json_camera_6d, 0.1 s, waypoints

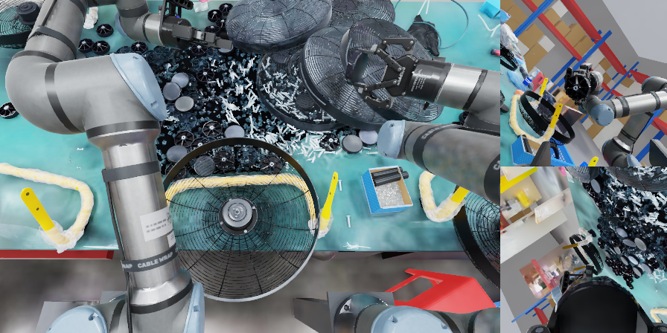R 236 -222 585, -79 -37 48, -12 87 47, 65. L -64 -308 650, 90 31 -30, -38 25 -89, 87. Camera 819, 0 -42 -91
{"right": {"position": [0.236, -0.222, 0.585], "rotation": [0.595, -0.316, 0.739, -0.124, 0.872, 0.473], "gripper": 0.065}, "left": {"position": [-0.064, -0.308, 0.650], "rotation": [0.200, -0.919, -0.339, -0.377, 0.247, -0.893], "gripper": 0.087}}

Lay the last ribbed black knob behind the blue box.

{"right": {"position": [0.354, -0.192, 0.598], "rotation": [0.807, -0.381, 0.452, 0.140, 0.866, 0.480], "gripper": 0.025}, "left": {"position": [-0.074, -0.311, 0.653], "rotation": [0.201, -0.919, -0.339, -0.378, 0.246, -0.892], "gripper": 0.088}}
